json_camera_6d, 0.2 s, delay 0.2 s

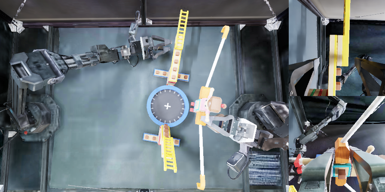R 161 65 524, -97 -24 1, 1 -9 -100, 21. L 95 -203 767, 98 -21 3, 0 -14 -99, 61. Camera 853, -1 -11 -99
{"right": {"position": [0.161, 0.065, 0.524], "rotation": [-0.236, 0.968, -0.086, 0.008, -0.087, -0.996], "gripper": 0.021}, "left": {"position": [0.095, -0.203, 0.767], "rotation": [-0.210, -0.968, 0.139, -0.004, -0.142, -0.990], "gripper": 0.061}}

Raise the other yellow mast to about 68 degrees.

{"right": {"position": [0.161, 0.065, 0.524], "rotation": [-0.235, 0.968, -0.086, 0.008, -0.087, -0.996], "gripper": 0.000}, "left": {"position": [0.123, -0.207, 0.766], "rotation": [-0.207, -0.971, 0.117, -0.003, -0.119, -0.993], "gripper": 0.061}}
